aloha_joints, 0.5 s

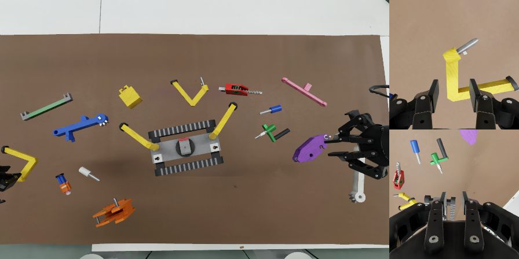R joints -8 -15 5 -122 22 104 68, 473 -337 266, -3 33 -94, -97 -23 -5, 29. L joints 35 -11 -15 -146 0 138 -122, 399 609 70, -2 6 -100, 55 84 4, 43. Camera 462 0 748, 11 0 -99, 0 -100 0
[0.617, -0.193, -0.258, -2.551, 0.002, 2.407, -2.134, 0.49, -0.137, -0.255, 0.080, -2.128, 0.380, 1.812, 1.193, 0.33]

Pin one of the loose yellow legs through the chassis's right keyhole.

[0.621, -0.136, -0.260, -2.587, 0.024, 2.499, -2.147, 0.49, -0.137, -0.256, 0.080, -2.128, 0.380, 1.812, 1.194, 0.33]
